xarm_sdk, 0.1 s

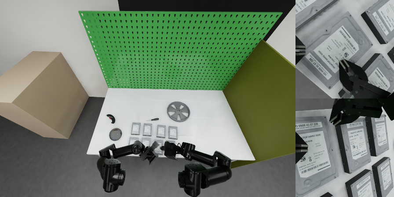R 287 -105 51, 22 70 -68, 96 -29 1, 0. L 249 -20 60, 30 -30 -91, -71 -70 0, 3. Camera -51 15 1299, 62 3 -79, 4 -100 0
right.set_servo_cartesian([286.5, -105.4, 51.3, 179.3, -47.2, 73.4])
right.set_gripper_position(0)
left.set_servo_cartesian([248.7, -19.5, 60.0, -180.0, -25.0, -45.5])
left.set_gripper_position(26)

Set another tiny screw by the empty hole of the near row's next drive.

right.set_servo_cartesian([284.1, -105.3, 49.3, 179.5, -47.1, 73.5])
left.set_servo_cartesian([244.7, -25.5, 55.1, -180.3, -25.0, -45.9])
left.set_gripper_position(0)
